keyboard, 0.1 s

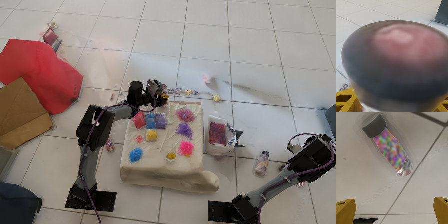R 691 1049 276, 22 95 -21, 95 -16 25, 77. L -10 880 619, 83 29 47, 51 -6 -86, 47. Camera 971, 1 87 50, 100 -1 0

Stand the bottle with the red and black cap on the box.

R> d2 f2 w1 k2 q5 j1 L> x5
